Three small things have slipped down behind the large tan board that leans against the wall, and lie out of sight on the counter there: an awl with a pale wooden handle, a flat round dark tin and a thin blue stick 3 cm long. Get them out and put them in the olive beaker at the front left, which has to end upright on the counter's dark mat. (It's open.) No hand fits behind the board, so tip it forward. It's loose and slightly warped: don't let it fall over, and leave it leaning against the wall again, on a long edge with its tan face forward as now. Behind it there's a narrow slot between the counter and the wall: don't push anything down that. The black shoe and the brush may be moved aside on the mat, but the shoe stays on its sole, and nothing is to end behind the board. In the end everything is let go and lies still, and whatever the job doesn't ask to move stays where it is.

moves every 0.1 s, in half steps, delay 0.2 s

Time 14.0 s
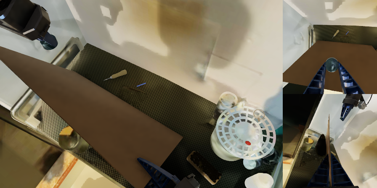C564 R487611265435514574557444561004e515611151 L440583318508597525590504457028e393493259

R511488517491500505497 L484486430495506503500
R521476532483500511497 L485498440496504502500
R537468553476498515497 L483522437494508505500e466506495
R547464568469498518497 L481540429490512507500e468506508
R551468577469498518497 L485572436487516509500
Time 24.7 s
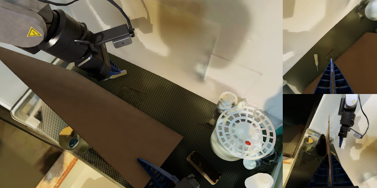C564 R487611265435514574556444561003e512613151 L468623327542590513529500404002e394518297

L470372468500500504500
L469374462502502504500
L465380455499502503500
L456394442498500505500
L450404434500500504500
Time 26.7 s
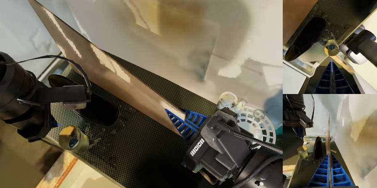C564 R503601288430523567566485574004e539604180 L435623287500600501525501403002e393503281

R497504499 L496558497497500511500
R496502497 L502526499e516526523
R496502497 L504508498e495514516
R496504497 L504500498
R496504497
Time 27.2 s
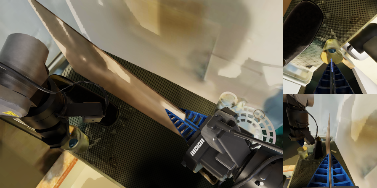C564 R503601288430523567566485574004e539604180 L434639287489599498524500403002e412512288

R496504497
R496504497
R496504497
R497502499
L500514500
R497502499 L498530501
L493542499
L491548500e520536526
L491550500e516542530
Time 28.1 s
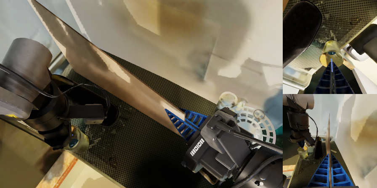C564 R502601288430523567566485574003e539604180 L434643287490600498524500403002e414514290

L494552497
L495544496
L492538497
L496522497500500500514e495526521
L499508498500502500509e494512510
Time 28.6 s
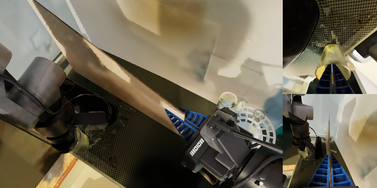C564 R502601288430524567566485574003e539604180 L433655287490599498525500403002e419523295

hold
hold
hold
hold
hold
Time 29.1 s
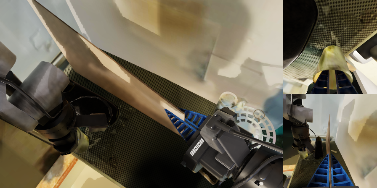C564 R502601288430524567566485574003e539604180 L433656287490600498524500403011e416524297

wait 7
L500480500
L503460501
L513424503e425468503
L515398503e409460498
L521378501503496494500
L519368502508494489500
L517364502512494485508
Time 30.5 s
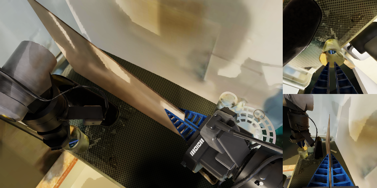C564 R502601288430524567566485574003e539604180 L433636287490599498525501403011e401517294

L516364501514494484508
R491506487504500495497 L515364499516494483511
R483508475510500493497 L516364501515492481507e417474439
R468516451520500487497 L522368516515492481509e436482445
R458524432528500481497 L529370530515492481506
